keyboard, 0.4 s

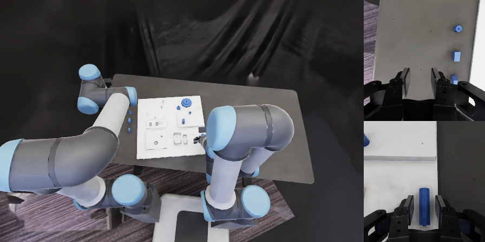R 134 1045 478, -6 82 57, 99 0 11, 29. L -363 937 583, 0 100 0, 100 0 9, 28. Camera 1080, 1 87 48, 100 -1 0

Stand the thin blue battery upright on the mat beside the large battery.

R> f3 w1
